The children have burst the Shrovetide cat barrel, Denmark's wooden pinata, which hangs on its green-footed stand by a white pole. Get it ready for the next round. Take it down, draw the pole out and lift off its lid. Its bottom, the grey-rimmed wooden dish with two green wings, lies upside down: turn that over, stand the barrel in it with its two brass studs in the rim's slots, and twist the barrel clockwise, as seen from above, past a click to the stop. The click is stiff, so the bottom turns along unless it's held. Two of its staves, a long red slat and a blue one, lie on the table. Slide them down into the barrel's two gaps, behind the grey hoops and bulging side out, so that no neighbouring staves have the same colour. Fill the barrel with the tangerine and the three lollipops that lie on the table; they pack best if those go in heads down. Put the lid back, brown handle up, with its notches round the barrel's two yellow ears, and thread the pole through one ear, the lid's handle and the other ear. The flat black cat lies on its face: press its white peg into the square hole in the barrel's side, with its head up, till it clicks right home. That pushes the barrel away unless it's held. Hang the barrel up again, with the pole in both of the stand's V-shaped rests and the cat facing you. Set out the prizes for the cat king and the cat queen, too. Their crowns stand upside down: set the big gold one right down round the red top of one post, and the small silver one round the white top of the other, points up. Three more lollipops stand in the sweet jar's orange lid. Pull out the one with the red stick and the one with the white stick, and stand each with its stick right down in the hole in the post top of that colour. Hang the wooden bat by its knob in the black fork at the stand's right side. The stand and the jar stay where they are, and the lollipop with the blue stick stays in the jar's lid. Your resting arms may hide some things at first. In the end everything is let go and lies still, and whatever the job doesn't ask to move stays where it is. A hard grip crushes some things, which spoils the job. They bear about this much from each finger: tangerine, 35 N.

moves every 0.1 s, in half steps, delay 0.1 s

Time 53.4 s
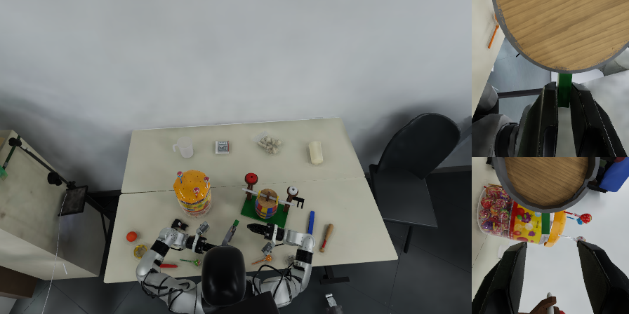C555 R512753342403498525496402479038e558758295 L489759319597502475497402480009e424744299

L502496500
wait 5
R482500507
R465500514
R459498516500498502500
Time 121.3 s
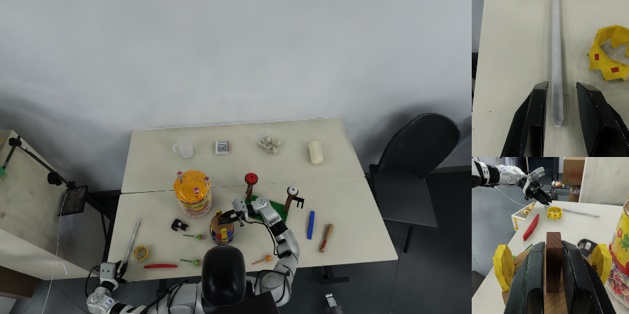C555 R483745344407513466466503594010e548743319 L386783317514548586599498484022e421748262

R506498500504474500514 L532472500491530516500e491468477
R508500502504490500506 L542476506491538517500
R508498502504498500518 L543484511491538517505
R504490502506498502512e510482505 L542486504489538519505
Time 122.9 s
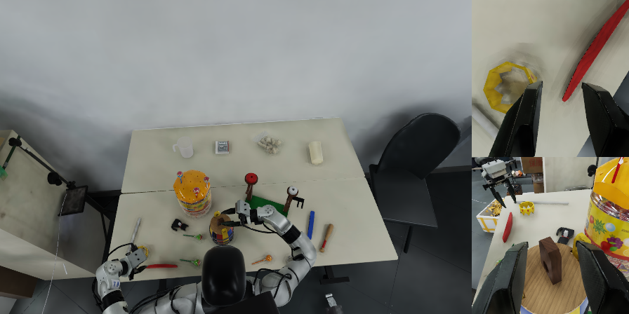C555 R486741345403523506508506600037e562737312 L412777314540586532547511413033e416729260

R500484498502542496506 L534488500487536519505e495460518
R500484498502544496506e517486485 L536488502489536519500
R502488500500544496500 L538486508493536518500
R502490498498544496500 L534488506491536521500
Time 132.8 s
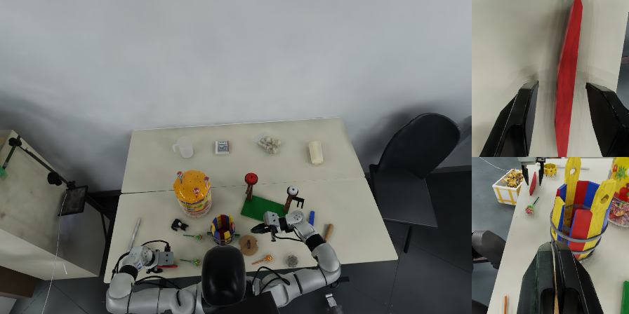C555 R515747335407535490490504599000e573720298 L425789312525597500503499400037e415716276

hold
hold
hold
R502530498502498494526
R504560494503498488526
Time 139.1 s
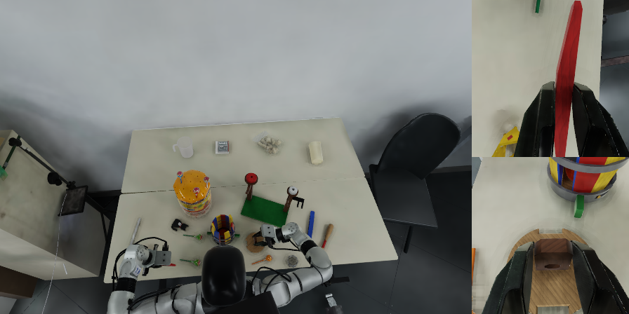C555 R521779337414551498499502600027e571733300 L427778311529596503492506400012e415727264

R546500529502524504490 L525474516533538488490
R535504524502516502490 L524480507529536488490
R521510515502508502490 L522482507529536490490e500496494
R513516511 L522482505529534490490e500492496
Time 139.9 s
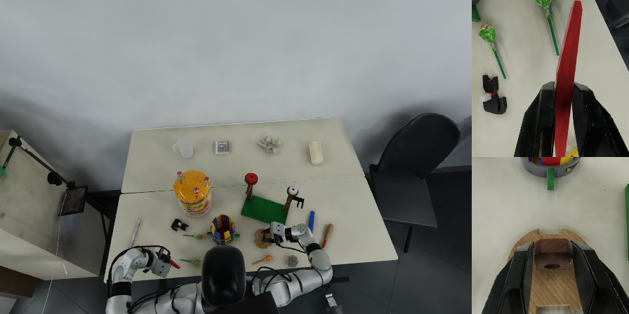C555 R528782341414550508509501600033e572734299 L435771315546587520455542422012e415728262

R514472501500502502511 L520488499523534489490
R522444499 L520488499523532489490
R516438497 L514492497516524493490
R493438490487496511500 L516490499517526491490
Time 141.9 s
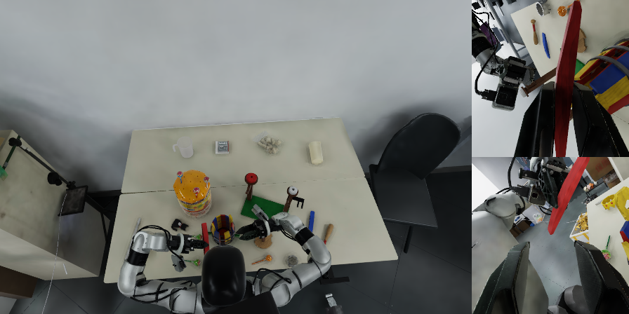C555 R500733329406491467471569566034e567727309 L480737320585552506450577541012e417732292

R480428571459492524500 L586450503515532491490
R491454552471498516500e457512542 L554470501506520494490
R500480526484502507500e481512515 L522490503498506498490
R506492506 L502500504
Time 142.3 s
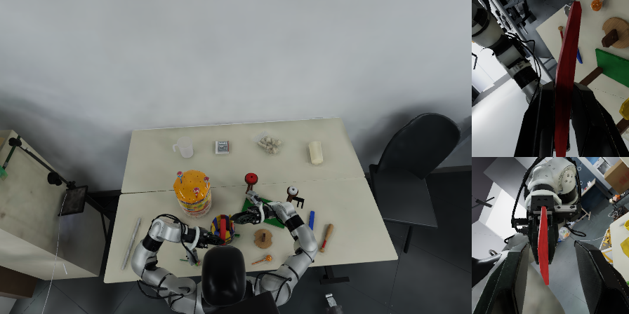C555 R498725338408476468462577552034e560728317 L490732320587549497460574554012e423731304

R500494502 L502496502
R498494500 L502496502
R498494500 L500496502
R498494500 L500494500
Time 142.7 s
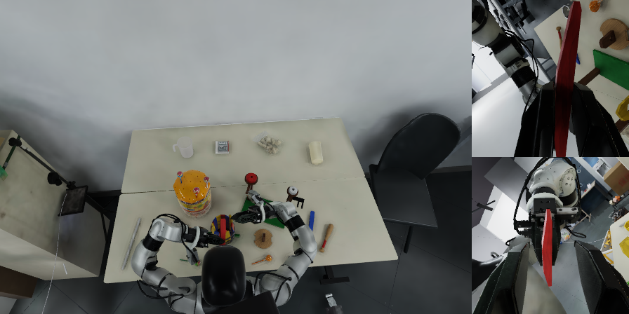C555 R498724338408476468462577552034e560729317 L490732321587549497459575553012e423731304

L500496498
hold
hold
hold
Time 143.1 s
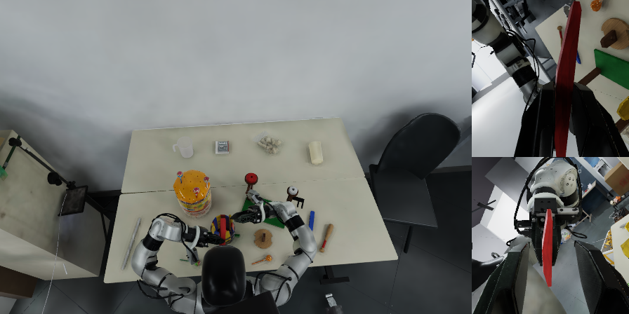C555 R498724338408476468462577552034e559729317 L490731321587549497460575552012e423731304

R482494493502496502500
R469490486502492504500
R463486484502492506500
R469484484502492506500
R483488491502496504500e486520505
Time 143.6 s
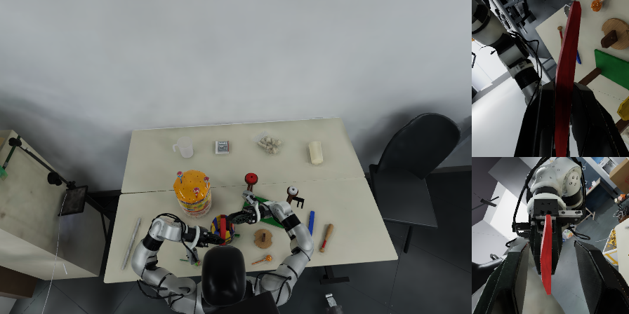C555 R492723336410475464459575551034e557730318 L490731321587549496460575552012e423731304

R484490491e486524505
R486496493
R486494491504498498500
R486496491
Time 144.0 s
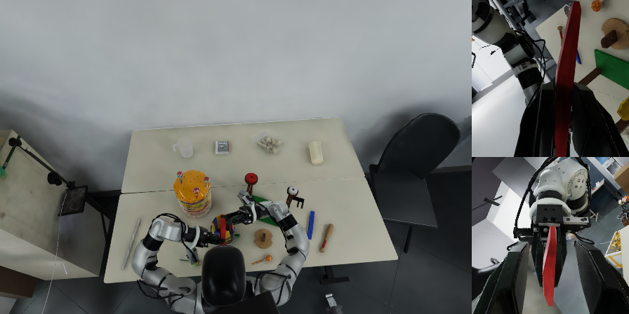C555 R489721335411474463458574552034e555733319 L490731321587549496460575552012e423731304

R485494489
R485494489e486520503
R489492489e484522503
R496498494500498502466
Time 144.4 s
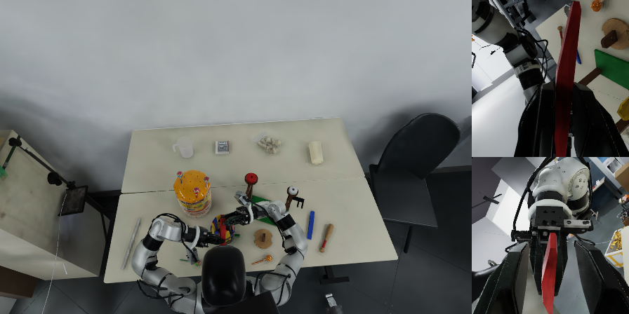C555 R487720334411474462456574551034e554734320 L490731321587549496460575552012e423731304

R500500498502500500466
R500502498500498500481
R500502496500498500493
R500502496500498500494
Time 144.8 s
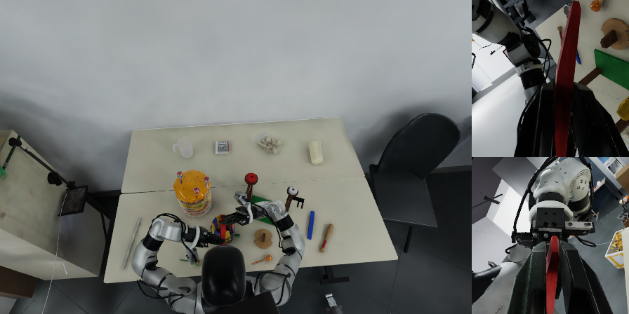C555 R486720334411474462457574552007e553736320 L490731321587549497460575553012e423731304

R500500496500498500494
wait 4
L502498500500500500516
L502498500498500500516
L500500502500500500511
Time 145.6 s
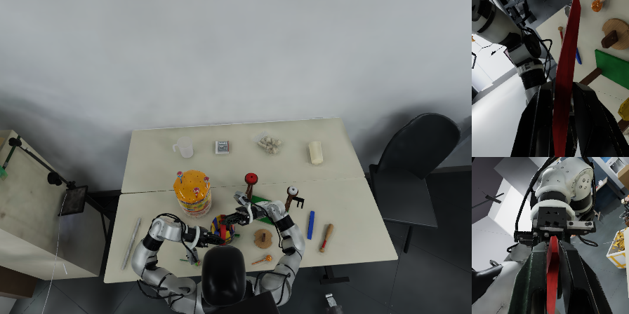C555 R487720333412474461455574551007e553736320 L491731321587548497460575553024e423731304

R498502506
R498502506
R500502504
hold
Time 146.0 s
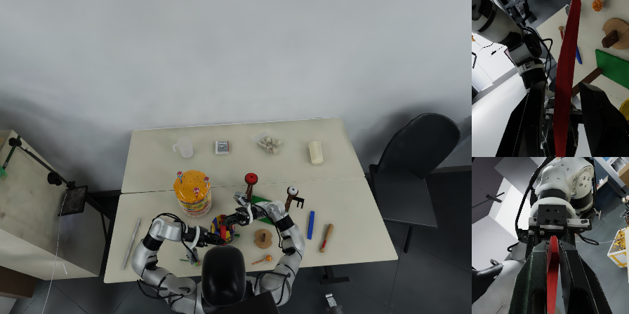C555 R487720333412474461456574551007e553736320 L490731321587549496460575553026e422730304

L474488500498500502500
L446476501
L446472499
R498500502514508497494 L452496491488494499500
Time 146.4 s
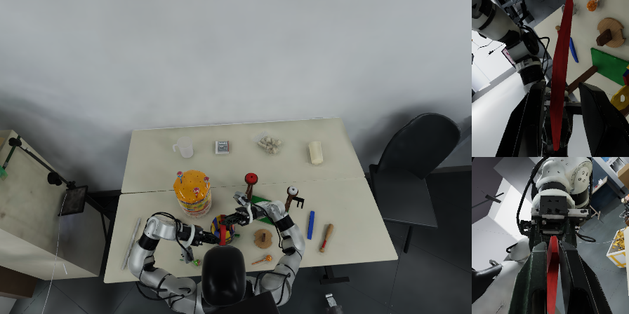C555 R487720333412474461456574551007e553736320 L484728321587550497459575552026e420728301

R498502502526514494494 L457518487480488501500
R498500500537516490494e508504492 L457540481472482504506
R496498500539518490494e506506494 L465548476470482504506
R496498500539518490494 L469556474468480506507
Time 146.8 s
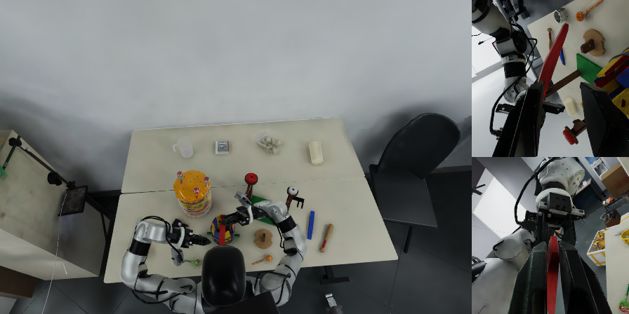C555 R486720334407485466465565567007e555736319 L476735319586550497453582532031e417727293

R498498500541518490494 L469558478471478508500
R498498500541518490494 L469556482471478508505
R498500500541518490494 L469556482473478508500e493514455
R496500500539518490494 L469556482471478508505e496518458
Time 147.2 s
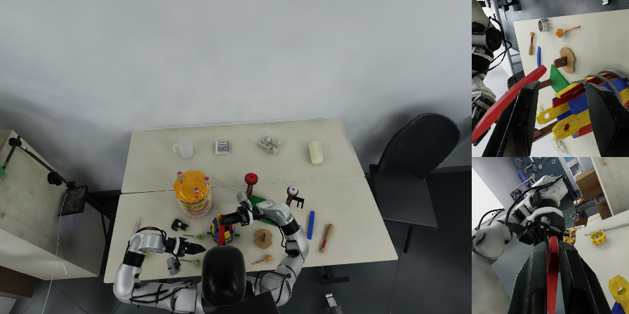C555 R486721334403499475478549584007e557735318 L470747315584554497447584505037e415729283

R496500502539518490494 L469556482471478508500
R496498502539518490494 L471552484472478506505
R498500504541518490494 L471554486470476506500
R498500504541518490494 L471556488469476508500
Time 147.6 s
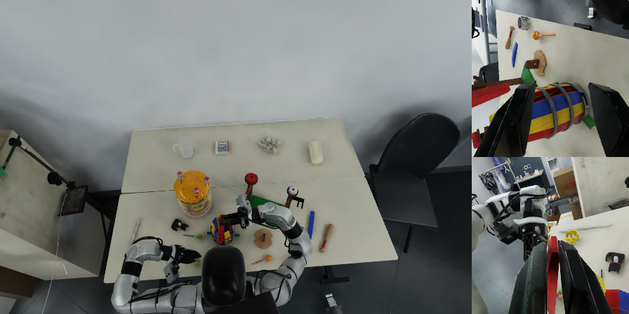C555 R485720334401509486489530595007e559734316 L464758311582557498444581480043e414731276

R498500504539520490494 L471554488467476508500
R498498504539520490494 L474548492465478508500
R498498504539520490494 L476544495463476508500
R500500504526512494494 L480540495461476508505
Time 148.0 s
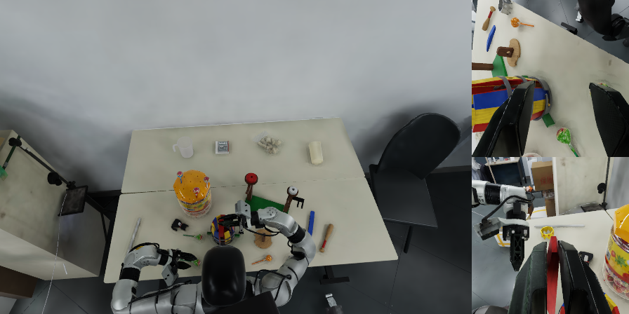C555 R484720334401517500501507600007e561733315 L460767310580560499445571456043e414731274

R500500504512506497494 L484532499461476508505
R502500506 L488526503461476508500
R502502504 L490520505460476506500
R502502504 L490516507460474506500
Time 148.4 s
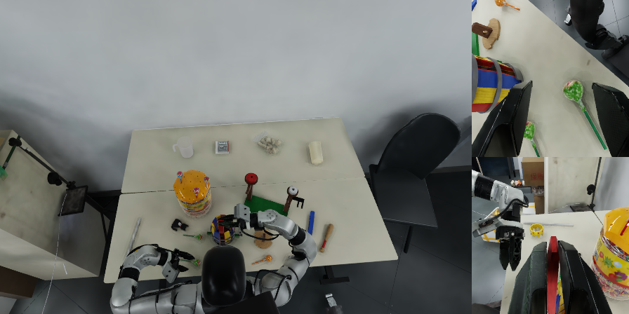C555 R484720334402518502503502600007e562733314 L457771310578563496450557435048e414729275

R502502504 L491514510460474506500
R502500504 L492514508459474508500
L491514510459476508500
L494514508457476508500
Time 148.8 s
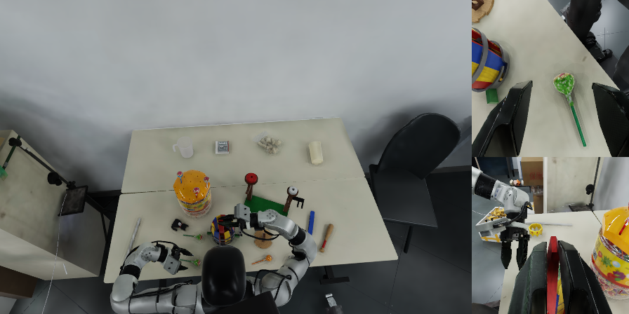C555 R484720335402518503503501600007e562733314 L455774313575565494460538417048e414728277

L494512508460476506500
L496514504460476504500
L498512506464478504500
L500508504472482502500
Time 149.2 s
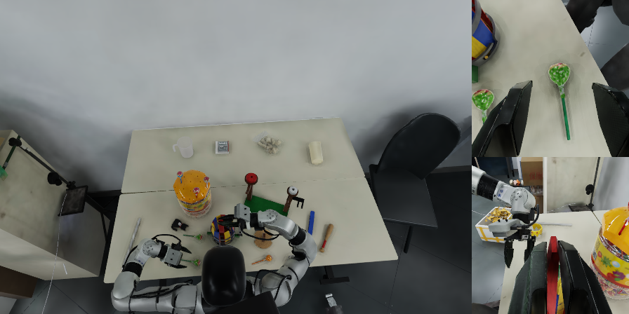C555 R484720335402518503503501600007e562732314 L454776315574566490472517406048e414729279

L498508502472484504500
L498510504470484504500
L500508504476486503500
L500506500484490501500
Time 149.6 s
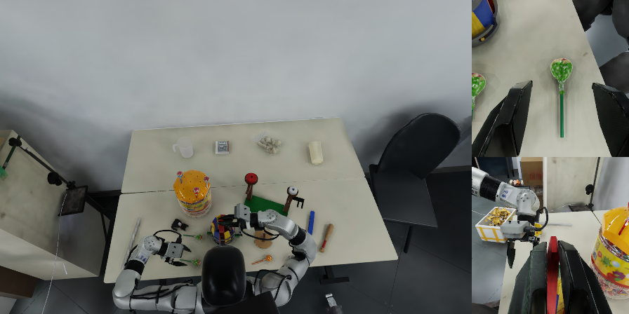C555 R484720335402518503503501600007e562732314 L454777317574566487481502402048e414730280

L498502496492496502500
L500500498
hold
hold
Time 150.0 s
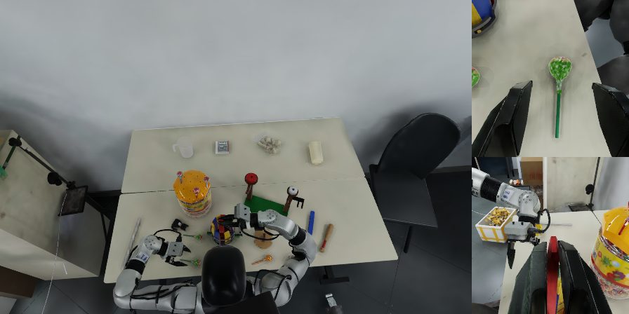C555 R484720335402518503503501600007e562733314 L453777317574566486483499401048e414730281

hold
R498506500
R496510500
R496512500
R494514498
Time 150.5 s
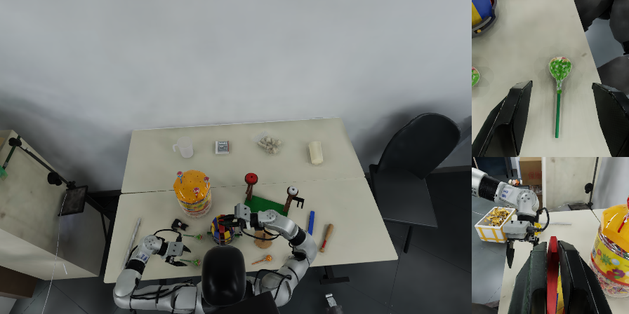C555 R484722335402519504504502600007e562733314 L454777317574566486483498401048e414730281

R496516498
R496516496
R496514496
R496514494
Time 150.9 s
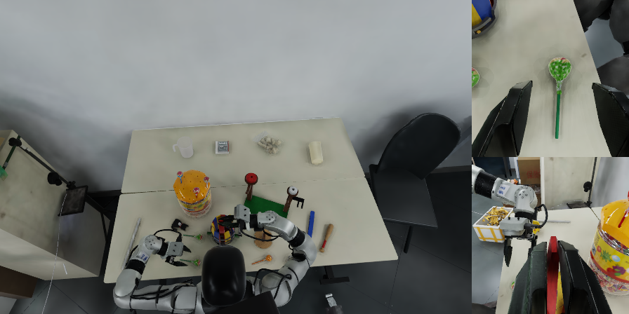C555 R484724335402518505505502600007e562735313 L454777317574566486483498402048e414730281

R496510496
R496506496
R496502496
R498500496
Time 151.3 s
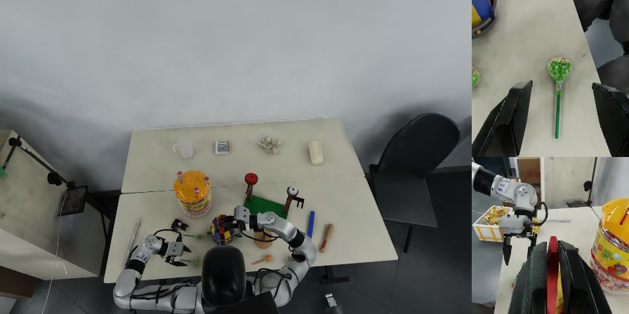C555 R484726336402519505505502600007e562736313 L454777317574566486483498402048e414730281

R498500494
R498500496
R498500496
hold
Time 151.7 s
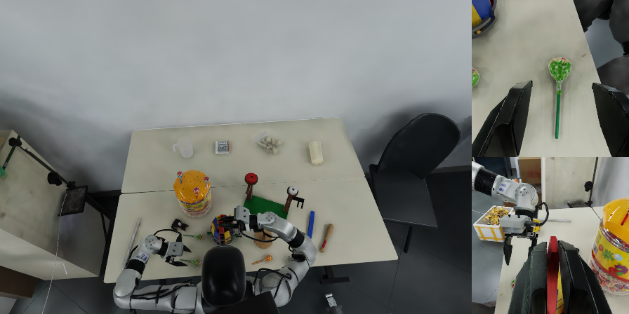C555 R484726335402518504504501600007e562736313 L454777317574566486483498402048e414730281

hold
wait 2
R498512500496500496494
R496524500494498494494
R496538500494498494494
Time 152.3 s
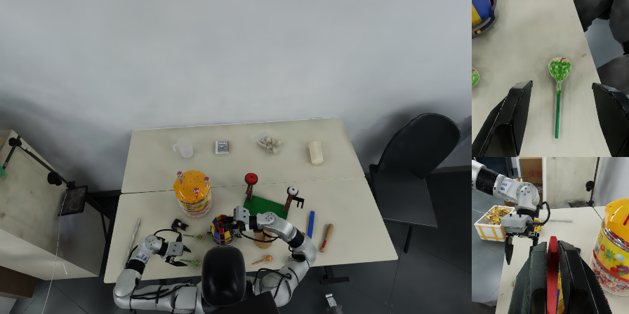C555 R484727334402520503503503600007e562737312 L454777317574566486483498402048e414730281

R498546500
R500550502
R500548500
R500550502
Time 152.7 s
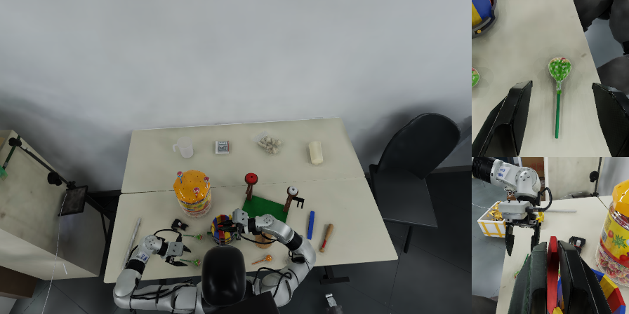C555 R484736335402521502503505600007e562741310 L454777317574566486483498402048e414730281

R498550502
R498548502
R500540502
R500534502
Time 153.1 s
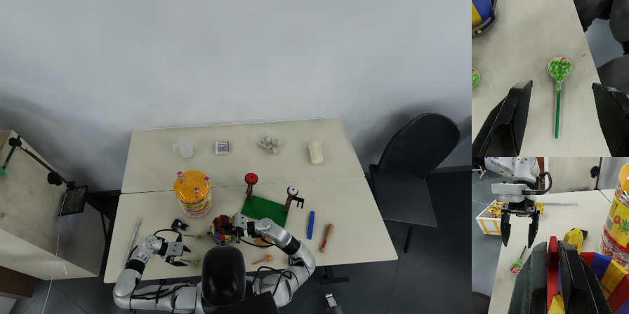C555 R483745335402521502503505600007e562745307 L454777317574566486483498402048e414730281

R500520502
R500516500
R500516500
R500518500
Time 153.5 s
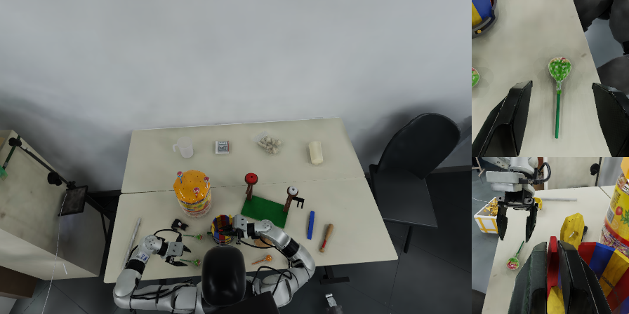C555 R483748335402521502503504600007e562747305 L454777317574566486483498402048e414730281

R500518500
R500518500
R500518500
R500512500
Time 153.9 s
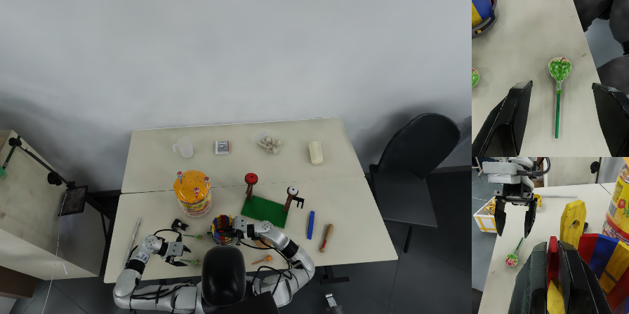C555 R483751335402521502503504600007e561749304 L454777317574566486483498402048e414730281

R500506500
hold
hold
hold
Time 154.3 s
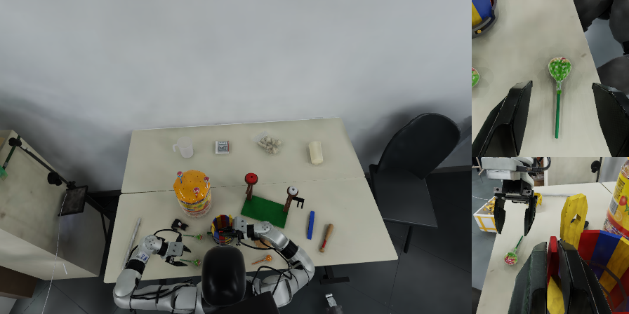C555 R483752335402521502503504600007e561749304 L454777317574566486483498402048e414730281

R500500500500500500514
R500500500500500500507
hold
hold
hold
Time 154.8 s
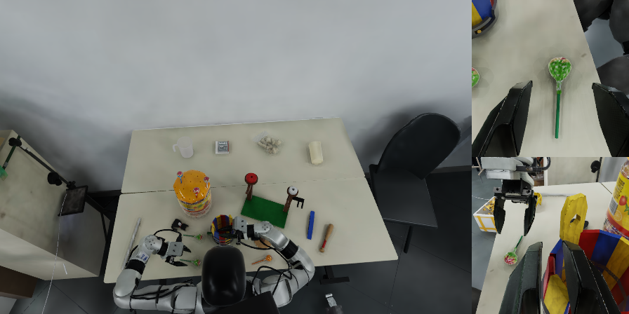C555 R483752335402521502503504600014e561748304 L454777317574566486483498402048e414730281

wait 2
R502466498500502500500
R504430498
R523436491494512496500
R543466486486520493500
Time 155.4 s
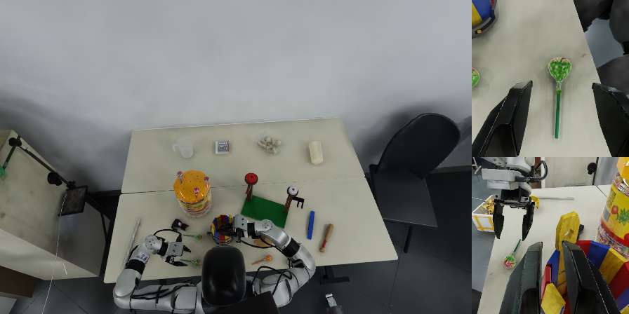C555 R485744336403523506507503600014e564746303 L454777317574566486483498402048e414730281

R561500482483530491506
R569510482483534491506
R573514482485536489508
R571512484487536489505
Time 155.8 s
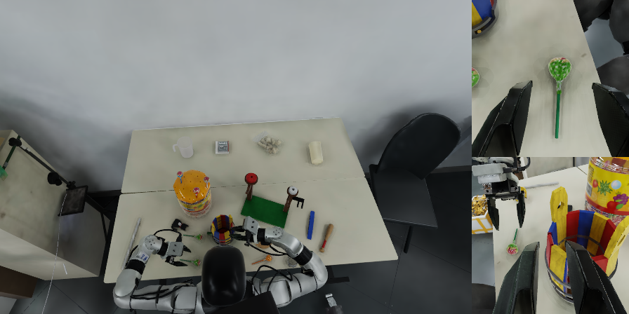C555 R498748333408532523529514595021e571741293 L454777317574566486483498402048e414730281

R571512484487536489507
R573512486487536487505
R575512488489536487507
R575514488489536487505
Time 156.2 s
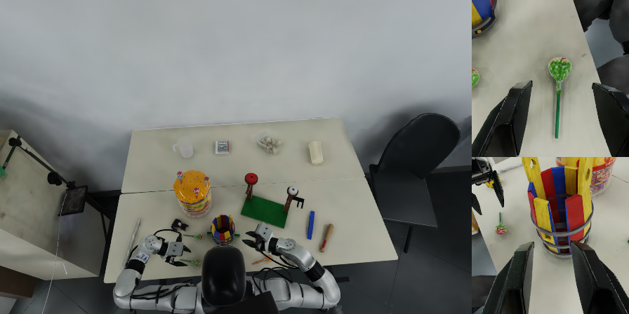C555 R511752330419543540552520583029e575737278 L454777317574566486483498402048e414730281

R577516490487536487506
R577520492485536485500
R578522495485538485505
R578524495483538485500
